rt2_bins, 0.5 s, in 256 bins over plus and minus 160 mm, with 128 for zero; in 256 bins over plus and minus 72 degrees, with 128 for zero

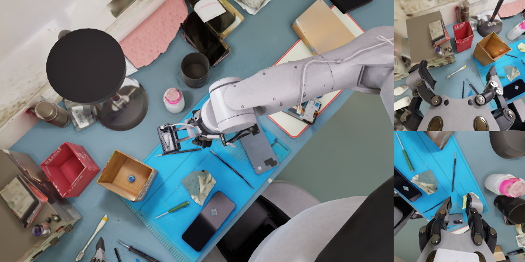R 381 -48 118, 16 31 -94, 89 -46 0, 34. L 360 337 235, 80 -23 -56, -29 -96 -1, 121. Camera 271 45 998, 12 -12 -99, -69 -72 0

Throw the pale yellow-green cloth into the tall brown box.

0 115 85 92 115 135 125 178 128 128 128 128 128 128 0
